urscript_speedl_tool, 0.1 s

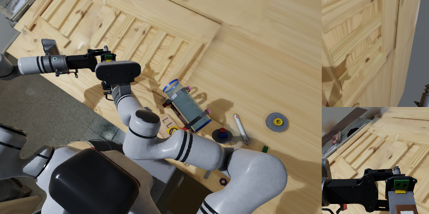R -216 517 210, -47 64 61, 88 40 26, 30. L -261 551 299, 89 38 24, 27 -88 40, 50. Camera 763, -10 97 20, 99 10 0

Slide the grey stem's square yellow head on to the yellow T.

speedl(in_tool([-0.010, -0.003, 0.001, 0.01, -0.04, 0.00]), a=5) # right
rq_move(255) # right
speedl(in_tool([-0.002, 0.005, 0.001, 0.00, 0.00, 0.00]), a=5) # left
rq_move(16) # left
